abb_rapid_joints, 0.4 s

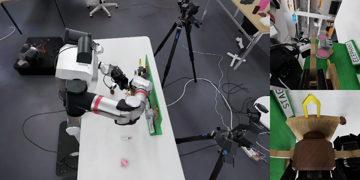R joints -95 -49 87 -98 -104 39 64, 332 52 270, -9 57 -82, -99 1 12, 57. L joints 0 23 -17 -101 125 46 -72, 271 36 255, 45 -89 4, -12 -11 -99, 10. Camera 231 -695 1285, 7 57 -82, 99 -13 0
T_ROB_R: MoveAbsJ [-94.7,-49.2,87.5,-97.9,-103.9,39.5,63.8], vmax, fine, tool0;
T_ROB_R: g_MoveTo 57.1;
T_ROB_L: MoveAbsJ [0.4,23.2,-16.6,-101.5,125.3,46.0,-72.5], vmax, fine, tool0;
T_ROB_L: g_MoveTo 9.9;

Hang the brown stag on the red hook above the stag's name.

T_ROB_R: MoveAbsJ [-94.6,-49.1,87.2,-98.0,-104.4,39.7,63.4], vmax, fine, tool0;
T_ROB_R: g_MoveTo 16.7;
T_ROB_L: MoveAbsJ [-0.6,23.0,-16.4,-100.7,125.2,45.5,-72.9], vmax, fine, tool0;
T_ROB_L: g_MoveTo 0.0;
